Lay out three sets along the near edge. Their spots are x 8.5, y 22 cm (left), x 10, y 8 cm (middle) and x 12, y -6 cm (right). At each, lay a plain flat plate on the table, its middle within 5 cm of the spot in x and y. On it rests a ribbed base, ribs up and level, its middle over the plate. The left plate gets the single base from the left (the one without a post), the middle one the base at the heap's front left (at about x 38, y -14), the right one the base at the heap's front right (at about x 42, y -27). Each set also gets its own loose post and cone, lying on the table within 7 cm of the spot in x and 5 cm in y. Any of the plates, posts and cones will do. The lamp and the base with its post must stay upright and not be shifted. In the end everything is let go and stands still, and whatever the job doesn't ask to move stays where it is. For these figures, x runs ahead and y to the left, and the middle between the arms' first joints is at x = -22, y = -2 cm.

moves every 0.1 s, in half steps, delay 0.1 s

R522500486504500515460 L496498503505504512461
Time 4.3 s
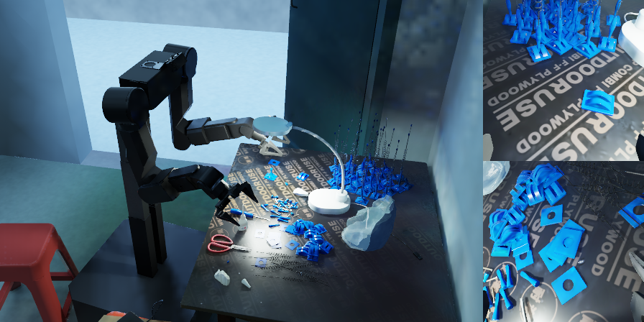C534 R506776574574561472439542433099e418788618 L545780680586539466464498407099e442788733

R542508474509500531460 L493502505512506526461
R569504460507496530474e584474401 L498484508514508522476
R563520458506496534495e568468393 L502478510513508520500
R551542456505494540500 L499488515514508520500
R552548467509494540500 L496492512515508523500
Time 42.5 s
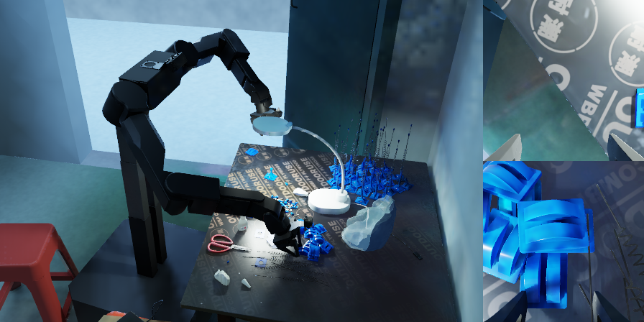C534 R548799553553584486476499403045e452728550 L529786723517597481427499432059e487704792

R500504504 L527488522
R500504504 L523486520
R501504503 L524486519
L523486520
L523486520
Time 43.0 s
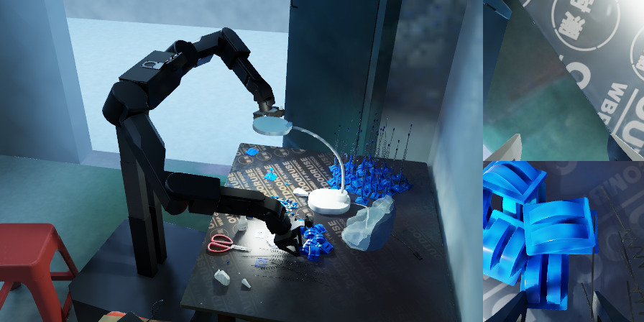C534 R548799554553584486476500403045e453729551 L532787726517597481427499431059e486703793

L521484517
L516484512
L512484508
L510486507
L510486507
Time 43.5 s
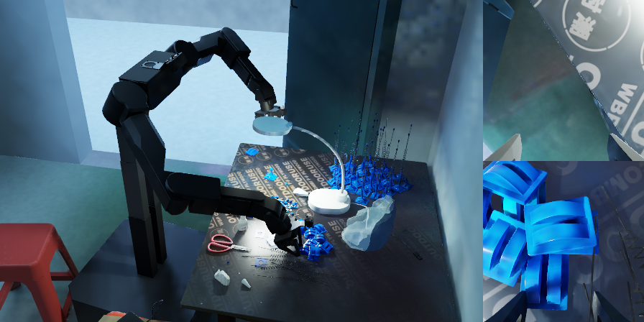C534 R548799554553584486476500403045e453729551 L533787727518597481428500431059e486702793

L510486507
L508488506
L504494502
hold
hold
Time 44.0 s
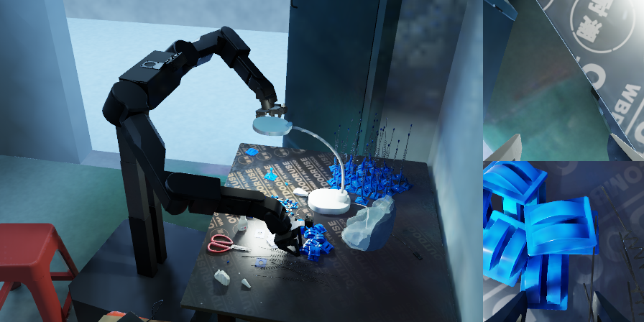C534 R548799554553584486476500403045e453729551 L534785728519596481428501430059e485702793

hold
R497498496
R496496494
R494490495
R488484496
R486478497
R488470505501500498500
R495470497499504497500
R501472494497508496500
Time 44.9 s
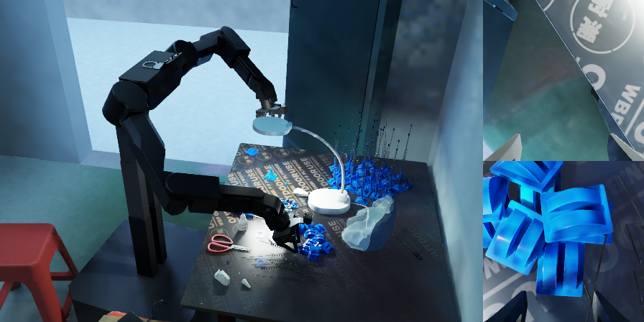C534 R547798557551585487475500403045e452729550 L534785728519596481428501430059e485701793

R506474496497506496500
R508476502
R506476496
R507476495
R505478494
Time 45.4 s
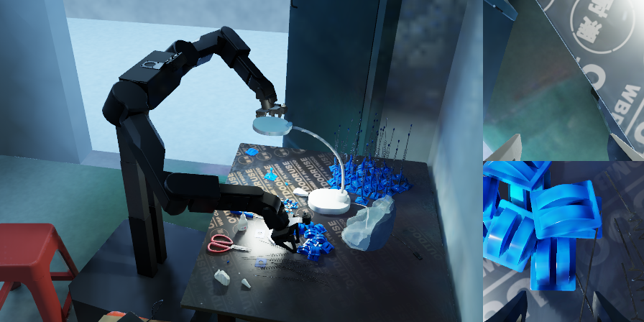C534 R546797557550585485471500404045e452729550 L534785728519596481428501430059e485701793

R505478494
R505478494
R505484494
R503490495
R501494494
R502492496
R501494494
R501494494
R501496494
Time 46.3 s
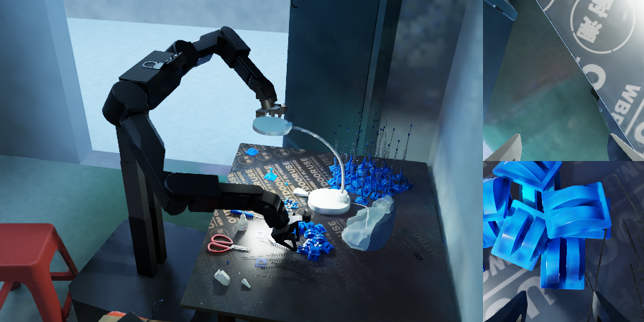C534 R546797558551585486473500404045e452728550 L534785728519596481428501430059e485701793

R499496493
R498498495
R500498496
hold
hold
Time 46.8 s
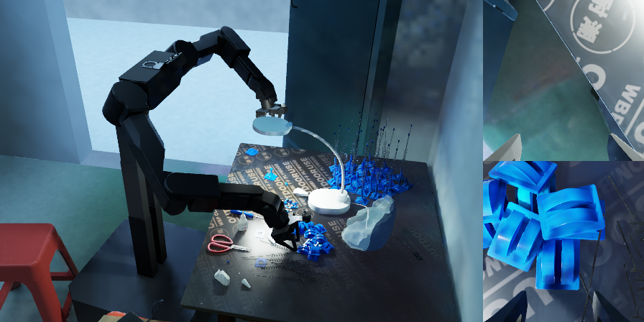C534 R546796557551585485472500404045e452728550 L534785728519596481428501430059e485701793

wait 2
R499502502500504500473
R496502503500506500473
R496508512502502501486
R496514518
R497518514
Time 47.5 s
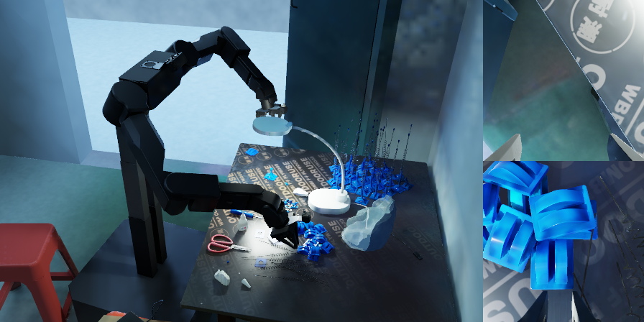C534 R546796556550585483469499405017e452728550 L534785728519596481428501430059e485701793

R500518513
R499518511
R496520509
R495520506
R496520507
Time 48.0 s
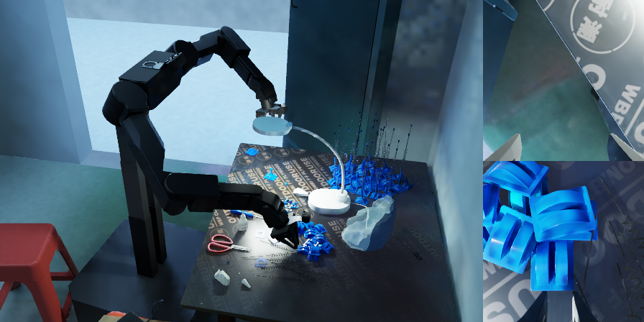C534 R546796556551584483469499405017e452728550 L534785728519596481428501430059e485701793

R496520505
R497518505
R496516507
R498516508
R497516510
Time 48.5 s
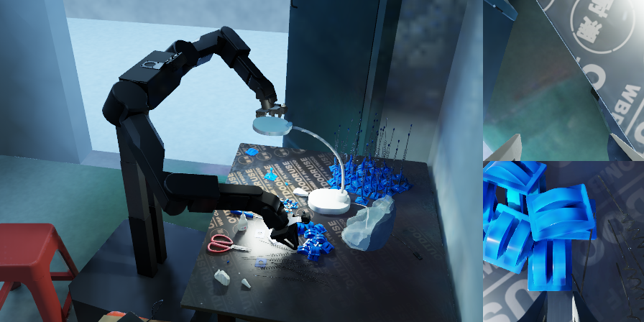C534 R546797556551584482469499405017e452729550 L534785728519596481428501430059e485701793

R499512511
R502506510
R501506507
hold
hold
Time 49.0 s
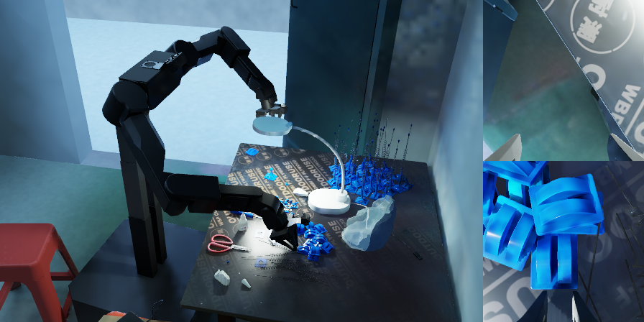C534 R545799557550585483469499405017e452730551 L534785728519596481428501430059e485701793

hold
hold
R500498500501500498540
R500498500501500498540
R499500502500500500525
R498500499500500500506
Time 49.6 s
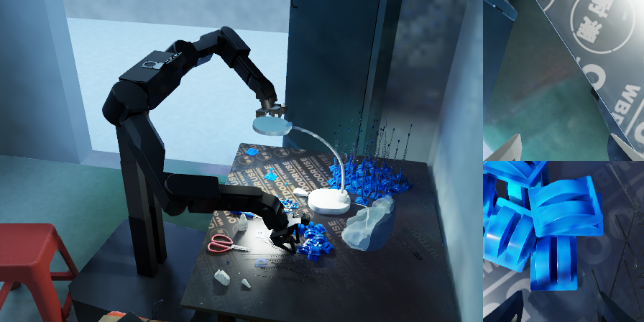C534 R546799557551584483469500405056e452730551 L534785728519596481428501430059e485701793

hold
hold
hold
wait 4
R500500500500498500491
R503500504500496500491
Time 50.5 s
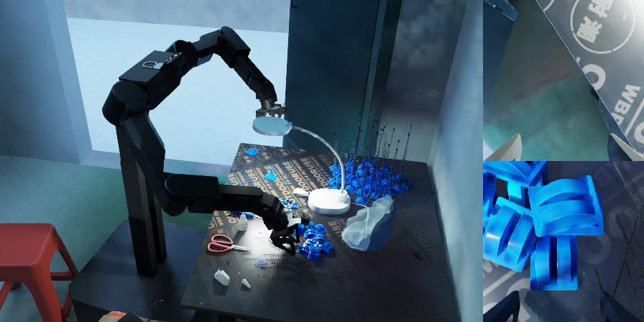C534 R546799557551584484470500405053e452730551 L534785728519596481428501430059e485701793

R507500504500498500495
R512500504
R511500501
R511498505
R508496506
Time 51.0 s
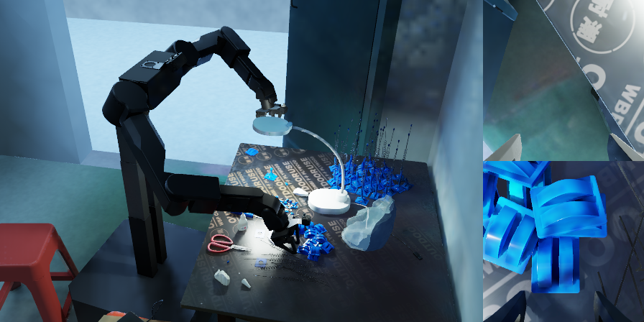C534 R546799557551585484470500405047e452730551 L534785728519596481428501430059e485701793

R508496506
R508496506
R506498505
hold
hold
hold
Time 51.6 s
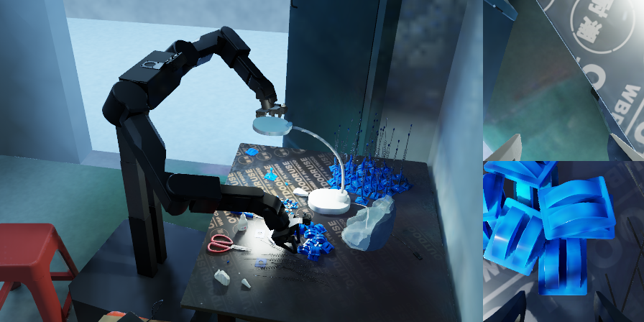C534 R547800558551585484470500404047e453730552 L534785728519596481428501430059e485701793

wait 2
R505500498
R511500496
R512498495
R512500495
R512500495
R507500495
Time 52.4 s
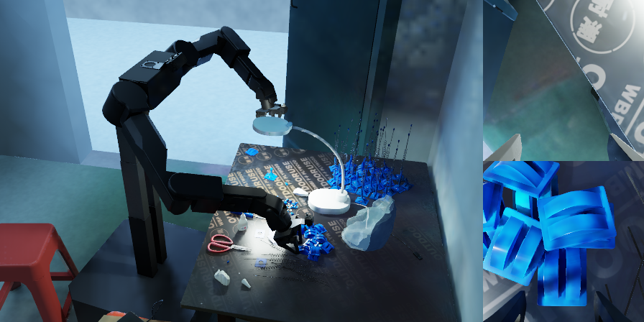C534 R549800557551585485471500404047e454730553 L534785728519596481428501430059e485701793

R504500497
hold
hold
R501500498500500500474
R501500498500500500474
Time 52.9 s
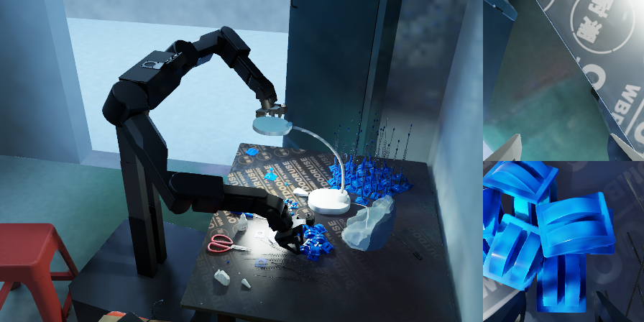C534 R550800558551585485471500404035e455730553 L534785728519596481428501430059e485701793

R499500497499502502487
R499500497499500502489
R499500502500498500489
R500500500500500500489
hold
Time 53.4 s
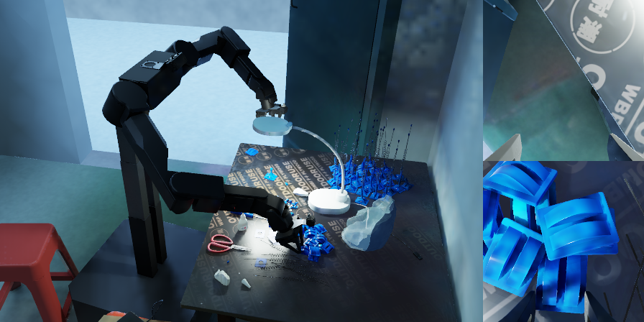C534 R550800557551585484470500404033e455730553 L534785728519596481428501430059e485701793

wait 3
R494498499500504500490
R489498499500508500490
R486498502500508500490
R485496504501506498490
R487492505501504498490
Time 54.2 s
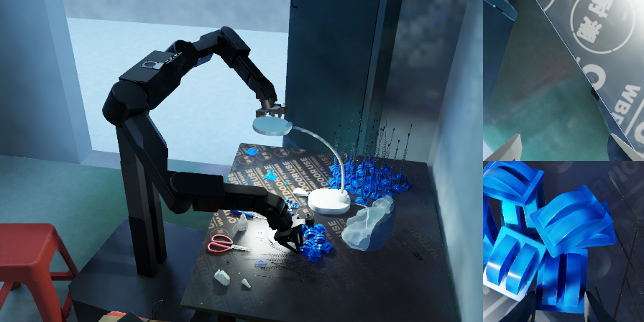C534 R549798557550584480465499406033e455730553 L534785728519596481428501430059e485701793

R483492503503504499490
R481480497
R479470492
R481454493
R481448497
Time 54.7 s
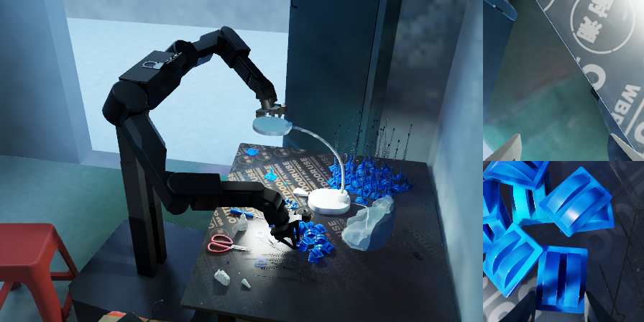C534 R544796559548586480463499407033e453729551 L534785728519596481428501430059e485701793

R491456496
R501470494
R498486490
R497490487
R497490487
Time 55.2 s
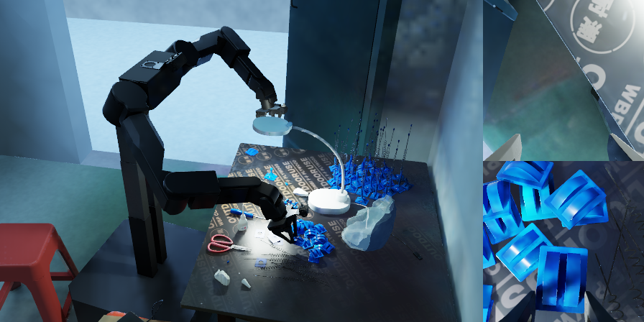C534 R544791559549585481464500407033e451727549 L534785728519596481428501430059e485701793

R498492490
R498496495
hold
hold
hold
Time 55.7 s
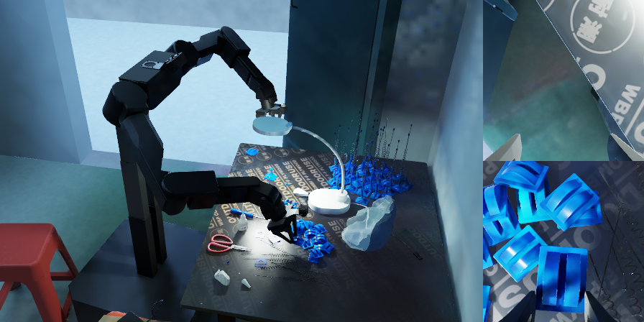C534 R543790558549585481463500407033e451727549 L534785728519596481428501430059e485701793

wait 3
R501496530500496500490
R500490558500494500490
R502490586500488500490
R503496571502488501490
R496504581502488501490
R486504587502488501490
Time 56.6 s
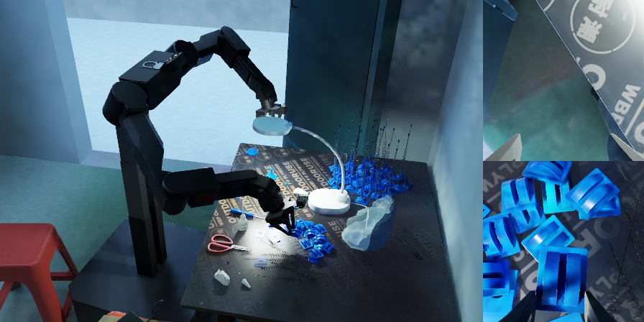C534 R542787566550584480464500407033e451727549 L534785728519596481428501430059e485701793

R480504604501482503490
R487504585501486503490
R481508584502486501490e510522516
R473510582502488501490e507526517
R462518600505486503490
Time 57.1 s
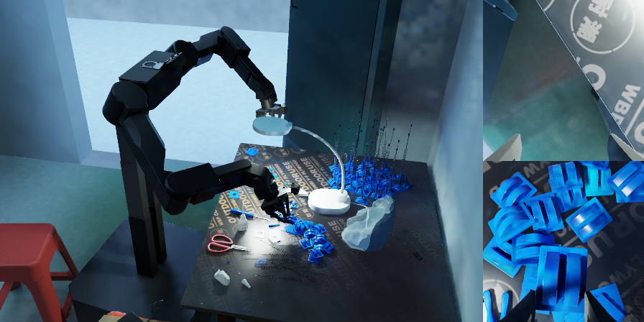C534 R537786581552584483470499405033e453729551 L534785728519596481428501430059e485701793

R478508581504486502490
R474508581503486504490
R464512578501488503490
R458514595501482503490
R467516582503486504490
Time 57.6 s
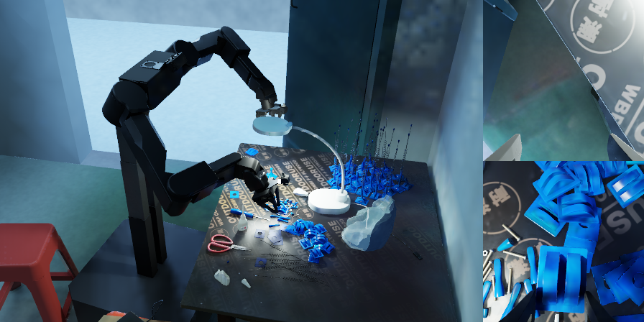C534 R530785594553584486476499403033e453732553 L534785728519596481428501430059e485701793

R465514576504486502490
R457512575502488501490
R446518587503484504490
R462516577503484504490
R460514572503486504490
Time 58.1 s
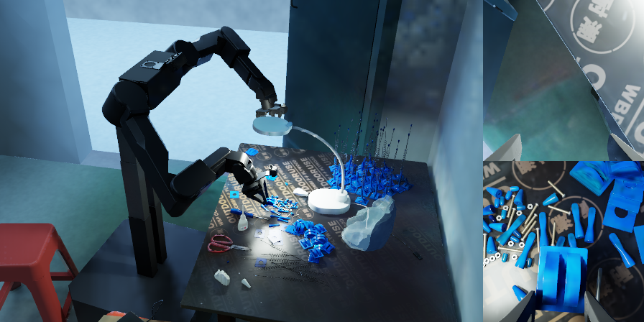C534 R521787608554584490483500401033e455735556 L534785728519596481428501430059e485701793

R453512568501488503490
R441516584503484504490
R454514571503486504490e510534529
R452514566503486504490e506534528
R442520563504490506490
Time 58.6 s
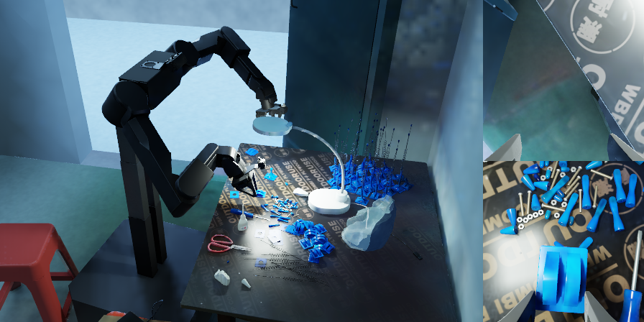C534 R512788617555583492487499401033e457739560 L534785728519596481428501430059e485701793

R434518575503484504490
R451512563503484504490
R444518550502486505490
R444514537502490501490e495530520
R438518545503486504490e492536521
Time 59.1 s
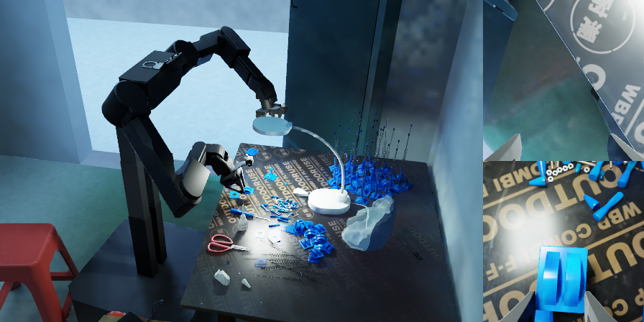C534 R500789626556582495493499400033e458743564 L534785728519596481428501430059e485701793

R441524538503490508490
R458514531501490503490
R478516527502492501490
R486524524501494503490
R491528518e471542510
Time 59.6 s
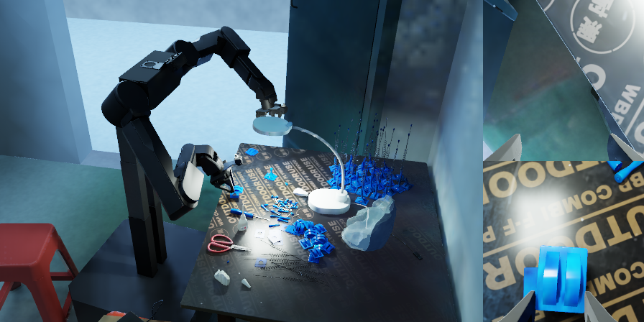C534 R491793630554584499498500400033e456748565 L534785728519596481428501430059e485701793

R498522513e465542507
R495528502501504507490
R501520503
R504518502
R502518501e473526505
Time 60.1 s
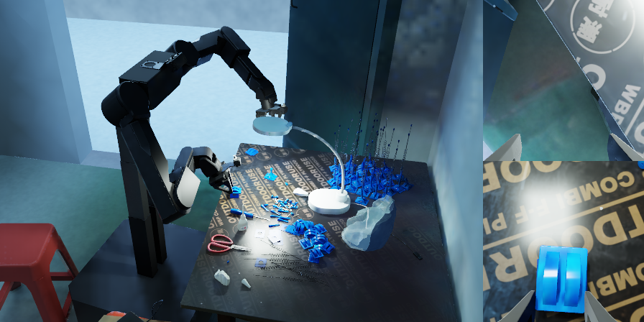C534 R492795632555584500500500400033e450754566 L534785728519596481428501430059e485701793

R496520500e467530504
R495522496
R499516493
R503510495
R500510496
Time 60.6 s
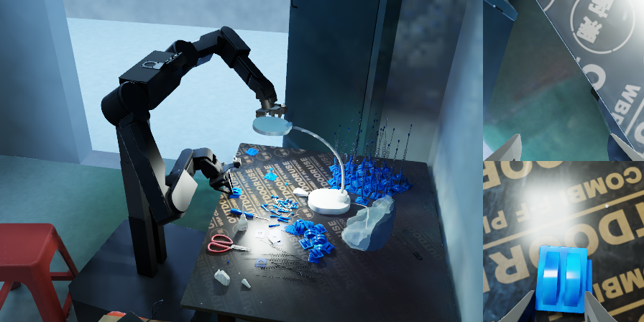C534 R491797633554584501500501400033e447757567 L534785728519596481428501430059e485701793

R500508496
R498508499
R498506499
R497504501
hold
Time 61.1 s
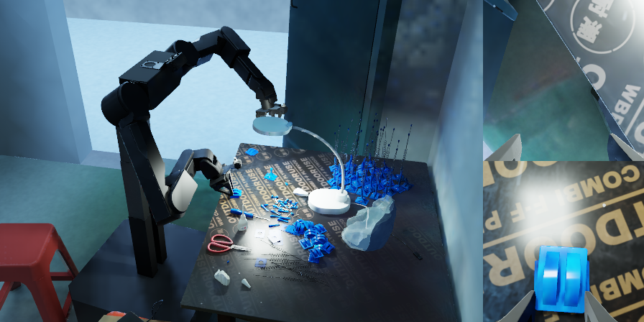C534 R491798632554584500499500400033e447758567 L534785728519596481428501430059e485701793

hold
R499500502500500500526
R499500502500500500526
R501500503500498500518
R501498503e483514503
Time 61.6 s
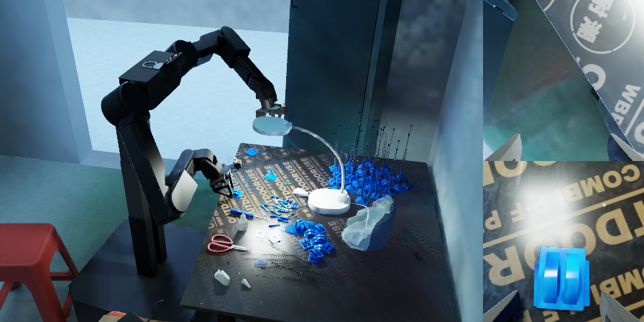C534 R491798632554584500500500400057e446758567 L534785728519596481428501430059e485701793

R500494500e483514503
R499492497
R504472497
R507456499
R530440475501500507500
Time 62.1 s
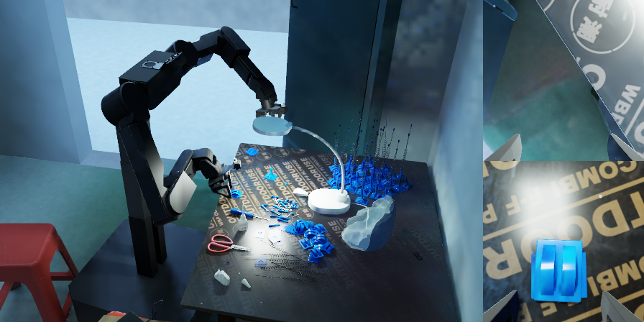C534 R491796631551586498497500400057e446756566 L534785728519596481428501430059e485701793

R547434450501500521500e529428454
R567438428499506515500
R566456425499510511500
R555476433499508515500
R551486429498508517500e510440467
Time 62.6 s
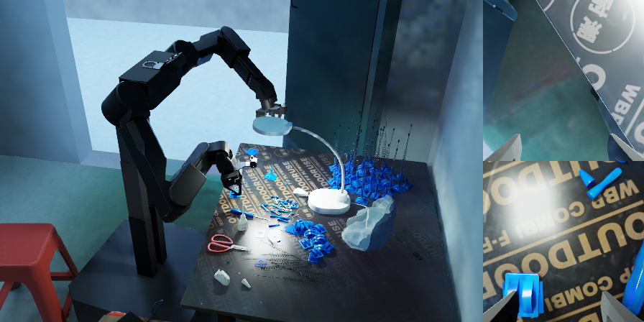C534 R500788620531595501496502400057e451743558 L534785728519596481428501430059e485701793

R558484424497510514500e514432467
R563476417492508512500
R534492450497506510500
R532498449497506510500
R531502442500504518500e511450483
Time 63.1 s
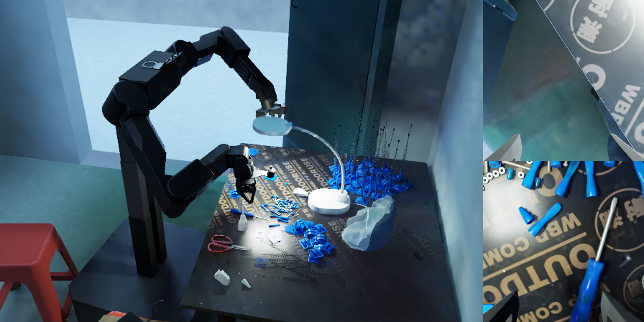C534 R509787607517599500492501400057e453733553 L534785728519596481428501430059e485701793

R546500420498510517500e515438483
R549494404493508514500
R529512414498508521500
R521520417498510521500
R518510442496508512500e512460495
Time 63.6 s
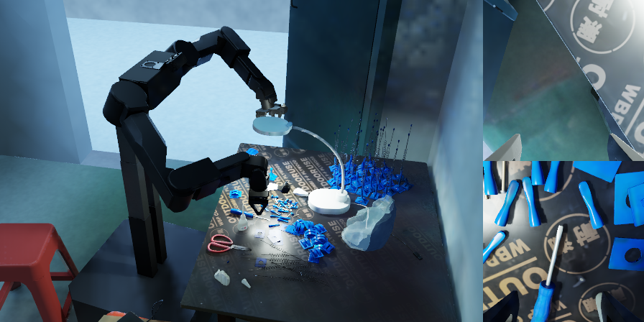C534 R516790591499600502487502401057e455724550 L534785728519596481428501430059e485701793

R507508450497506510500e510456494
R497506447495500511500
R490518448498504513500
R489518454498504513500
R492514467497502510500e508472497
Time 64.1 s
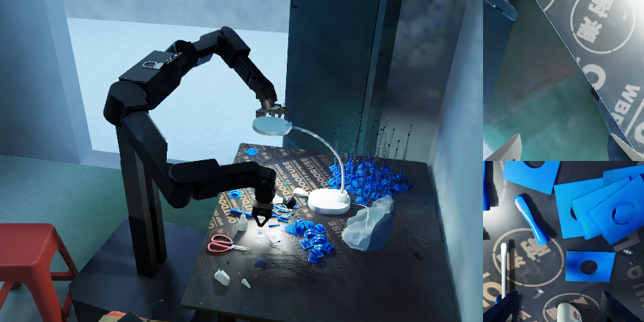C534 R517792581491600503482501402057e456719550 L534785728519596481428501430059e485701793

R493512474498500508500e512466499
R498500468494498504500
R503498479
R499508488
R498510495e509484504
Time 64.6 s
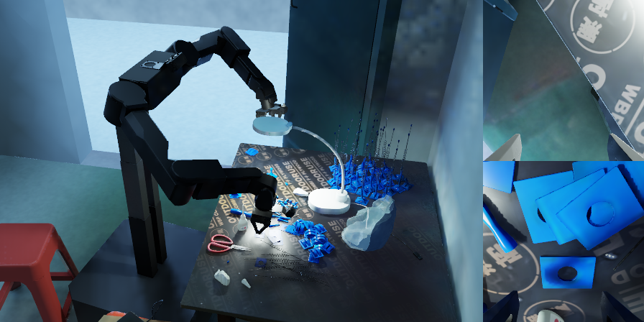C534 R516795578488599503481501402057e457716550 L534785728519596481428501430059e485701793

R498508495e513480504
R501506489495494502500
R508498497
hold
hold
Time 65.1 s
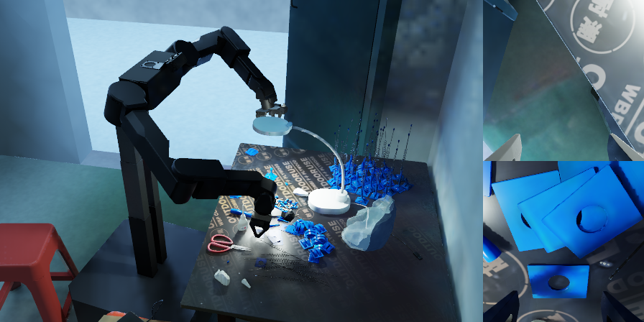C534 R515798577487599504480501402057e458715550 L534785728519596481428501430059e485701793

hold
hold
R502496501
R503496499
R503496499
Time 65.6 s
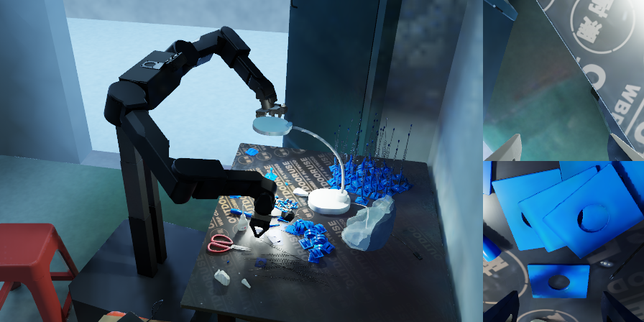C534 R515798577487599503481501402057e458715550 L534785728519596481428501430059e485701793

hold
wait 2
R504502502
R506502501
R505508503
R504512506
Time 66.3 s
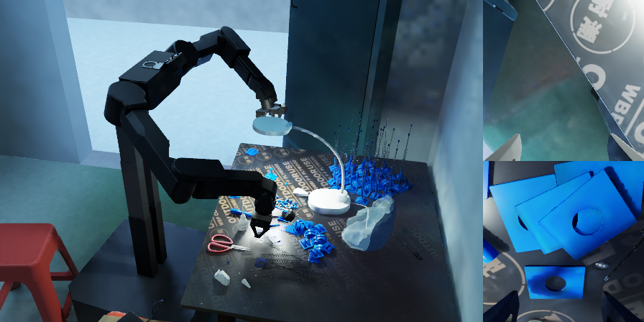C534 R515798576487599503481500402057e458714550 L534785728519596481428501430059e485701793

R503514508e515494510
R501514507e515492510
R500508504
R505504507
R503504508
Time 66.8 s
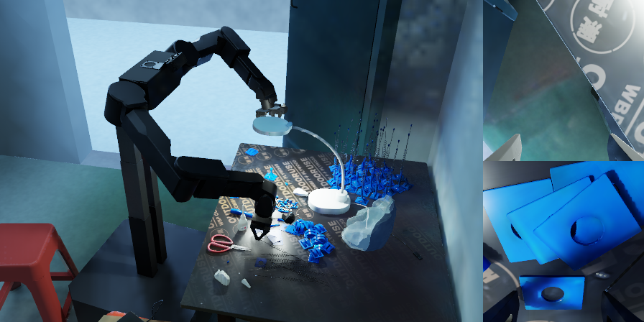C534 R515800576486599502481500402057e460714551 L534785728519596481428501430059e485701793

R503506508
R502506510
R500506509
R500506509
R500506509
